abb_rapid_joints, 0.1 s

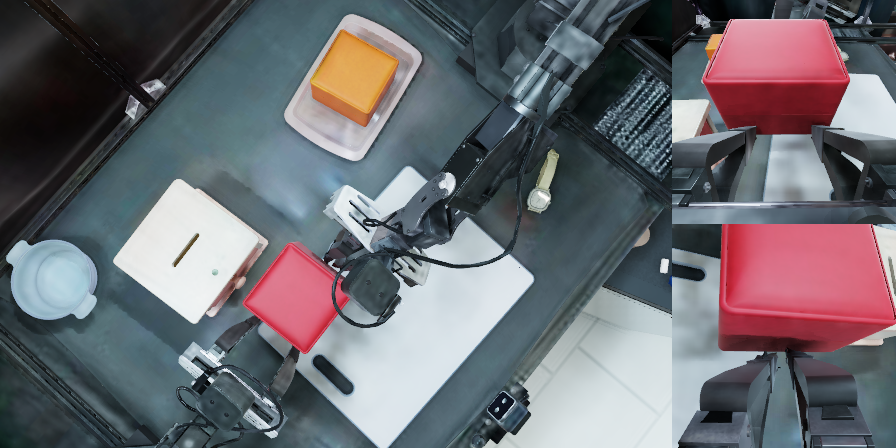R joints 5 2 26 -41 29 30, 30 -3 147, 26 60 -75, 94 1 33, 2. L joints 6 -18 68 7 -28 -5, 23 120 141, 3 -92 -38, -100 -3 0, 49. Camera 11 13 848, 7 -7 -100, -76 -65 0
T_ROB_R: MoveAbsJ [4.9,2.3,26.2,-41.2,28.5,29.6], vmax, fine, tool0;
T_ROB_R: g_MoveTo 1.6;
T_ROB_L: MoveAbsJ [5.9,-18.4,68.4,7.3,-28.4,-4.5], vmax, fine, tool0;
T_ROB_L: g_MoveTo 49.2;

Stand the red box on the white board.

T_ROB_R: MoveAbsJ [8.9,5.5,25.2,-49.3,27.0,39.5], vmax, fine, tool0;
T_ROB_R: g_MoveTo 2.8;
T_ROB_L: MoveAbsJ [-0.7,-14.7,70.5,-2.9,-35.6,2.1], vmax, fine, tool0;
T_ROB_L: g_MoveTo 48.7;
